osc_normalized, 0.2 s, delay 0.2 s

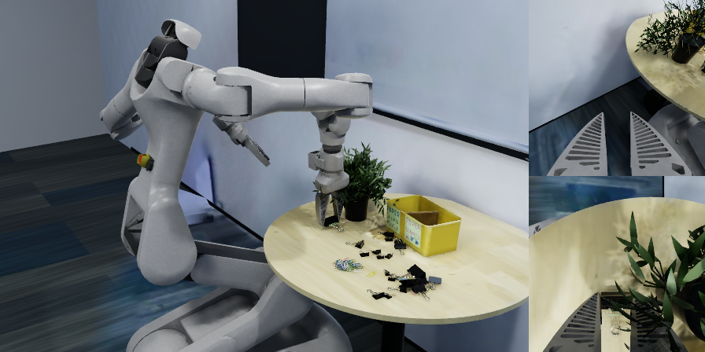R 315 19 28, 8 11 -99, 99 11 9, 52. L 277 394 112, 59 -26 -76, -40 -92 0, 40. Base. Camera -651 -1493 819, 41 84 -34, 90 -44 0

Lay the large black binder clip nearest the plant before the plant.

[0.003, 0.000, -0.007, 0.017, -0.124, -0.002, 0.24, 0.000, 0.000, 0.000, 0.000, 0.000, 0.000, 0.33, 0.000, 0.000, 0.000]
